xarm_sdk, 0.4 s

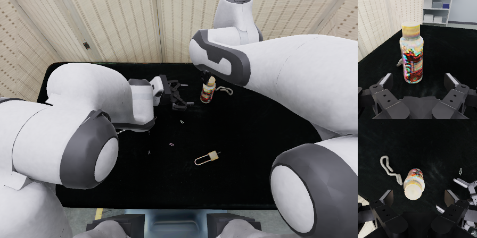R 597 -162 214, 1 2 -100, -68 73 1, 85. L 574 -69 103, 24 -88 -40, -97 -26 0, 85. Camera 135 -25 852, 40 0 -92, -1 -100 -1
right.set_servo_cartesian([596.6, -162.2, 213.6, 179.5, 1.2, -137.0])
right.set_gripper_position(849)
left.set_servo_cartesian([574.4, -68.8, 103.3, 179.9, -66.2, -74.9])
left.set_gripper_position(850)

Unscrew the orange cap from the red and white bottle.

right.set_servo_cartesian([608.5, -158.6, 206.9, 179.7, 0.0, -138.9])
left.set_servo_cartesian([588.3, -80.9, 92.5, 179.0, -69.6, -72.9])
